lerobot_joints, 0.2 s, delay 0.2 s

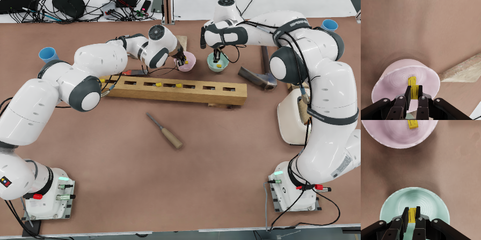R joints 23 45 0 -87 1 129 -60, 643 -248 54, -2 -1 -100, 99 -11 -2, 16. L joints -41 64 -4 -64 5 157 -141, 656 -72 58, 36 -33 -87, 93 17 31, 16. Camera -200 -24 1073, 43 -2 -90, -3 -100 1
{"right_j1.pos": 23.0, "right_j2.pos": 44.8, "right_j3.pos": 0.2, "right_j4.pos": -87.0, "right_j5.pos": 0.6, "right_j6.pos": 129.5, "right_j7.pos": -60.0, "right_grip.pos": 18, "left_j1.pos": -40.8, "left_j2.pos": 64.2, "left_j3.pos": -3.7, "left_j4.pos": -63.6, "left_j5.pos": 4.7, "left_j6.pos": 156.9, "left_j7.pos": -141.2, "left_grip.pos": 18}

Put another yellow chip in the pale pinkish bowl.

{"right_j1.pos": 22.9, "right_j2.pos": 45.7, "right_j3.pos": 0.3, "right_j4.pos": -87.5, "right_j5.pos": 0.6, "right_j6.pos": 132.2, "right_j7.pos": -60.1, "right_grip.pos": 35, "left_j1.pos": -40.8, "left_j2.pos": 64.5, "left_j3.pos": -3.7, "left_j4.pos": -63.6, "left_j5.pos": 4.7, "left_j6.pos": 156.9, "left_j7.pos": -141.2, "left_grip.pos": 35}
